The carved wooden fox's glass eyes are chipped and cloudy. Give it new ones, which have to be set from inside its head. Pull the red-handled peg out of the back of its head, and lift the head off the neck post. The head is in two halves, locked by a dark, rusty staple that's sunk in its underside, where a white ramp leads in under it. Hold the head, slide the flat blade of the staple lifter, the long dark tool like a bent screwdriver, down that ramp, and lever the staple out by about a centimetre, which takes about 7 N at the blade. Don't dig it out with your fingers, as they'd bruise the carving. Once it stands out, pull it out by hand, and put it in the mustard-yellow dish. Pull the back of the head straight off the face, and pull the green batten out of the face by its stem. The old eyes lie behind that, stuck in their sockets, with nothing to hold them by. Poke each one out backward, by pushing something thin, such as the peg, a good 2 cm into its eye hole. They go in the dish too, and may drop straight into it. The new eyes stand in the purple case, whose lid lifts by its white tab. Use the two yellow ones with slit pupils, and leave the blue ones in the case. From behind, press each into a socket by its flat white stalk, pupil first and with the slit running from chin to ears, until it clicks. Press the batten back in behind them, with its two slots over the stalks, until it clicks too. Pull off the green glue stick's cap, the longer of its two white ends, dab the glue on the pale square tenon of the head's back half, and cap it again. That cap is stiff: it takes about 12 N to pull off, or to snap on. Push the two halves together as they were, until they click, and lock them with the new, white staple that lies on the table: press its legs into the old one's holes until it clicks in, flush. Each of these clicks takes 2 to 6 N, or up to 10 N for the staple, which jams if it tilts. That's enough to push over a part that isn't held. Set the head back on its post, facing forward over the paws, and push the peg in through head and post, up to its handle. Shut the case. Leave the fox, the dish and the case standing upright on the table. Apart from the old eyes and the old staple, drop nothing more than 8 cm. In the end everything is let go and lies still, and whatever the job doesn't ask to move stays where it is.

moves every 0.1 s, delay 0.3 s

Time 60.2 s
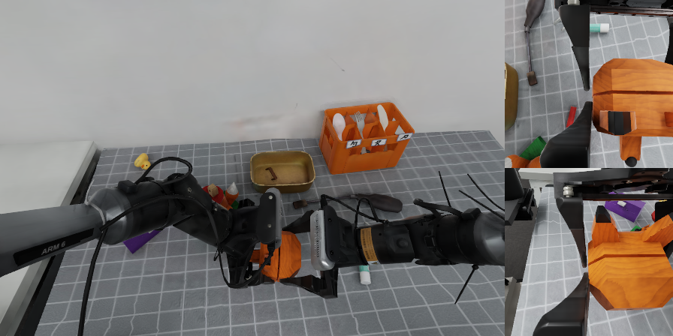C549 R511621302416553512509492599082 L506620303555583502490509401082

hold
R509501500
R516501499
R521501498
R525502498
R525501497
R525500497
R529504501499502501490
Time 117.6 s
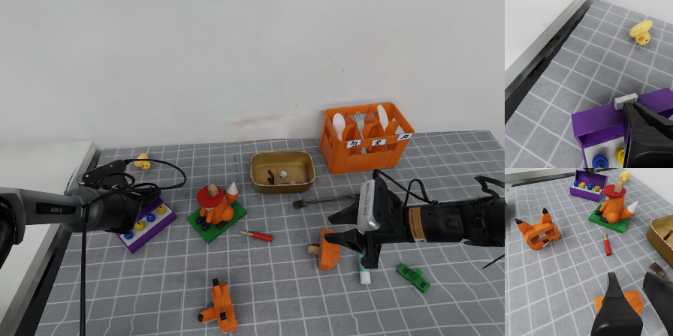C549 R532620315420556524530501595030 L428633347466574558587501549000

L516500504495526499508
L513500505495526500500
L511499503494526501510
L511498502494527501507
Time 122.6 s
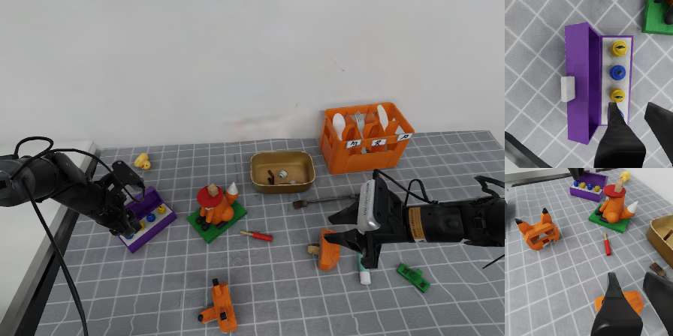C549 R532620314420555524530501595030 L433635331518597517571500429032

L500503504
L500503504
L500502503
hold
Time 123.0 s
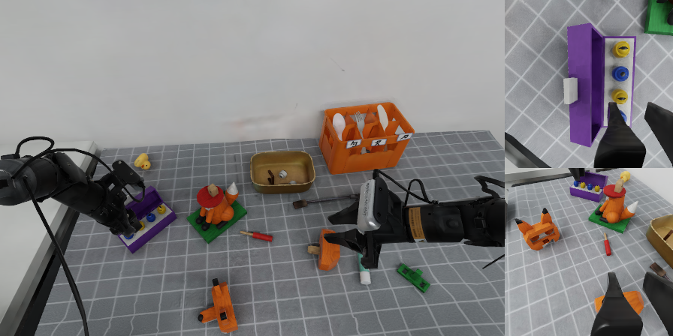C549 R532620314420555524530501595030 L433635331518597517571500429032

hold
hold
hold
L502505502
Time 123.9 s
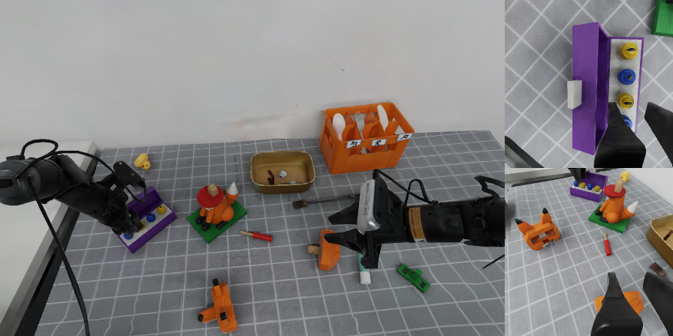C549 R532620314420555524530501595030 L433638333518597518572500431032

L503508501
L504509501
L504509500
L503506499
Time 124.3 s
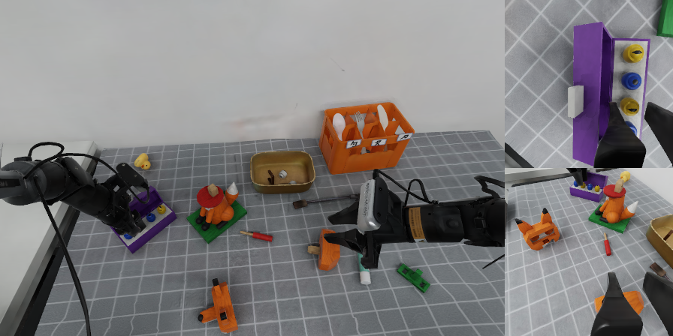C549 R532620314420555524530501595030 L433640334517597519572500431032

L503503498
L503502497
L503502497
L502502497500501500468
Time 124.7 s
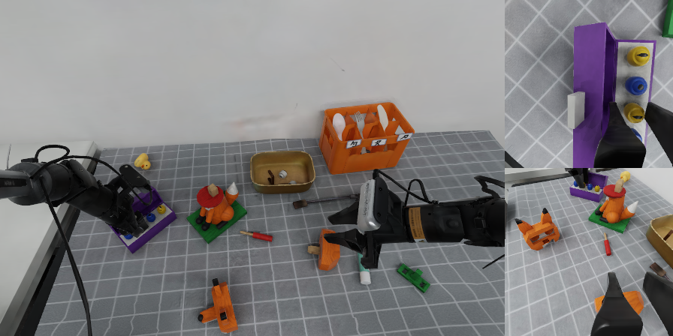C549 R532620314420555524530501595030 L433642335517597519572501431032

L502502496499501500468
L502501497499500500482
L501501497499500500482
L501501497499500500482
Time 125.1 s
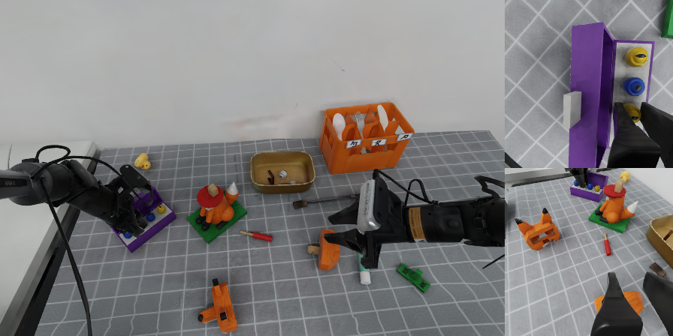C549 R532620314420555524530501595030 L434642335518597519572501431019

L501501497
L501501497
L501501497
L501501497
L501501498
hold
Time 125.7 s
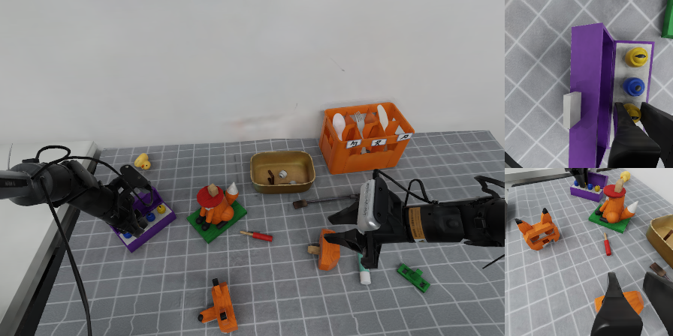C549 R532620314420555524530501595030 L434642335517597520572501431019

hold
L500489498
L500477498
L500467499
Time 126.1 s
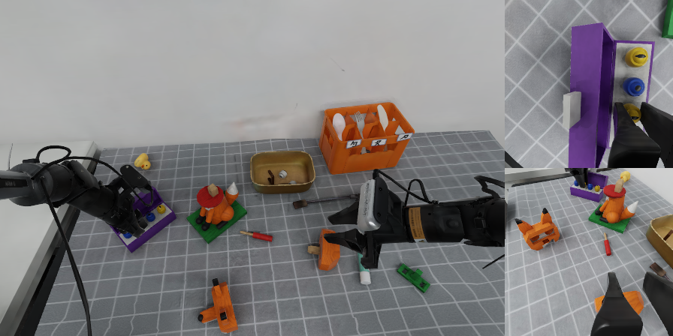C549 R532620314420555524530501595030 L434642335517597520572501431019

L500460502
R496494499501499502500 L509459500500498495490
R493489498502497505500 L519459497499496491490
R491487497502496506500 L522464498499495490490
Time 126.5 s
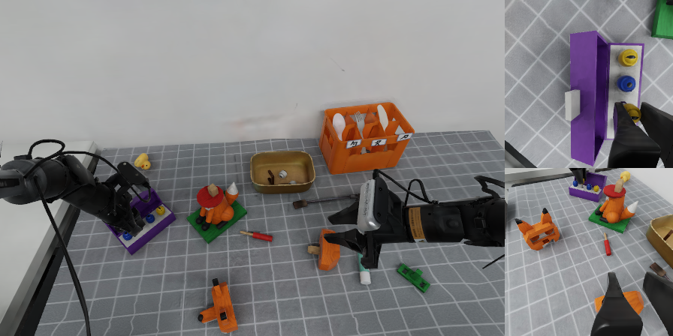C549 R532620314420555524530501595030 L434637333517597518572500431019

R491486497502496506500 L530470497498493487490
R491486499503497506500 L536474497497491484490
R493488500503498505500 L530479499498493486490
R493488500503497505500 L532480498497492485490
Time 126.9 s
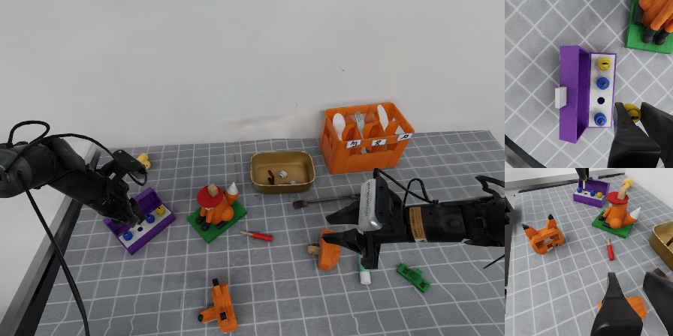C549 R530617313417551522527502596030 L441626330525596514575490434019

R493488500503497505500 L536480496497492483490
R494489500502498504500 L531482497497493485490
R493489500502498504496 L533481496497493484490
R492488500503497505500 L536479495496492483490
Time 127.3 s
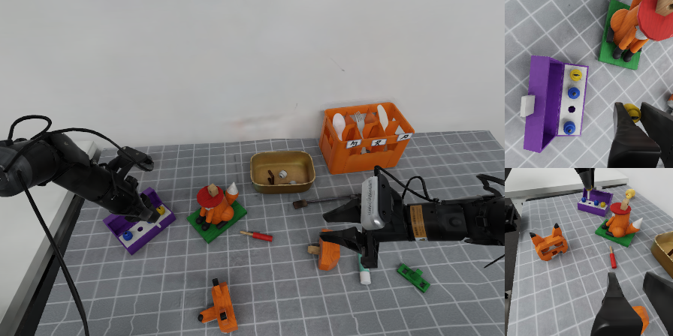C549 R529614313415548521525502597030 L450622328537592511577476441019

R493489500502498504500 L530481496497493486490
R492488500502497505500 L532479496496492485490
R491487500502497505500 L535477496496491483490
R492489499502497505500 L530478497497493485490
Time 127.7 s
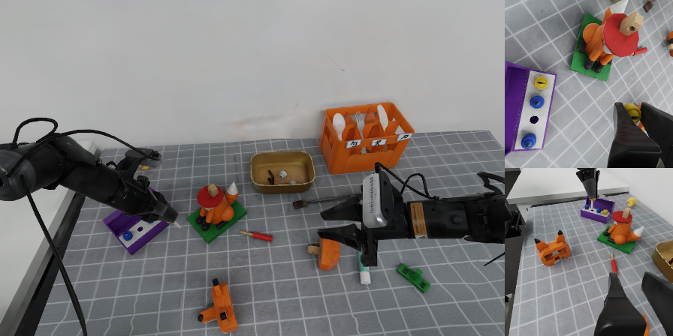C549 R527611313412544520522501597027 L461618325551586509576460449019

R492489499502497505500 L532477496496493484490
R491487499502497505500 L535475496495492483490
R492489499502498505500 L530477497496493486490
R492488498502497505500 L532475497496493484490
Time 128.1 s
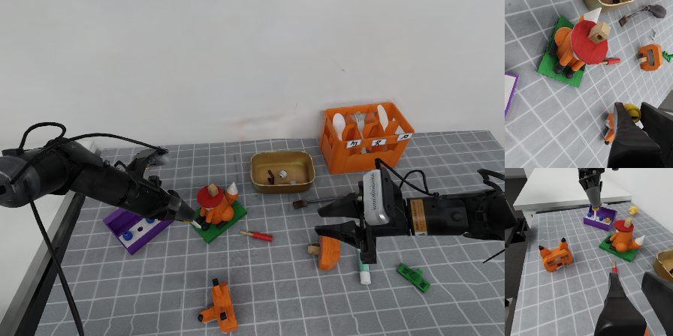C549 R526608312410540518520500598027 L470613323562578509573446459019

R492487498503497506500 L535474495496492482490
R493489498503497505500 L529477497497494485490
R492488498503497505500 L530475497496494484490
R492487498503497506500 L533472496495493482490
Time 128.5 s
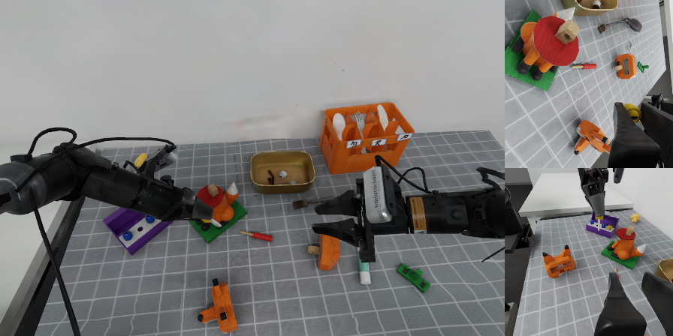C549 R524605312408535516517500599027 L480608320573568509567432470019

R493489499502497505500 L527476497496494485490
R492489499502497504500 L526475498496494485490
R492490500502498504500 L525475498496494485490
R491491499501498504500 L525474498497494485490
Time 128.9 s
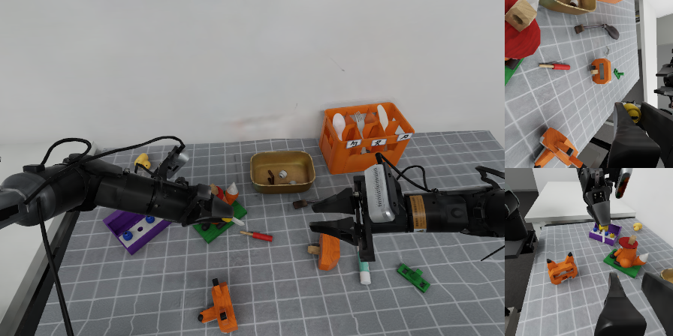C549 R522602311406531514514499599027 L490603317582556510557420480019

R493493500501498503500 L517479501499495489490
R493494501 L514481502499496491490
R493495501 L512482503500496492490
R492496501 L512482502500496492490
